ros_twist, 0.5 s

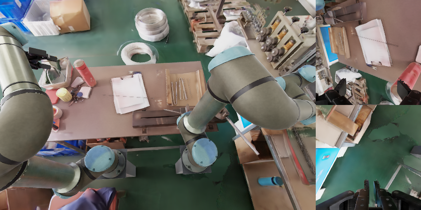R 272 -673 125, 4 2 -100, -49 87 0, 11. L 427 459 381, 26 -66 -70, 11 74 -66, 88. Camera -118 -20 935, 46 -2 -89, -6 -100 0

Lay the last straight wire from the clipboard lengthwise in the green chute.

right_twist: {linear: {x: 0.134, y: 0.292, z: 0.053}, angular: {x: -0.02, y: 0.04, z: 0.42}}
right_gripper: {position: 0.011}
left_twist: {linear: {x: 0.000, y: 0.000, z: 0.000}, angular: {x: 0.00, y: 0.00, z: 0.00}}
left_gripper: {position: 0.088}
